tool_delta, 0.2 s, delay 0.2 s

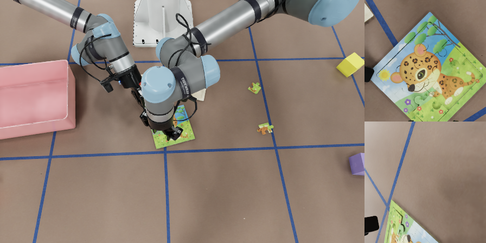R -95 798 401, 41 71 -58, -41 71 58, 0. L -37 757 297, 0 100 0, 88 0 -47, 52. Camera 815, 4 91 41, 100 -4 0

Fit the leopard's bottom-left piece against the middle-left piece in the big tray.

R500500500500500500499 L500501486500500531499
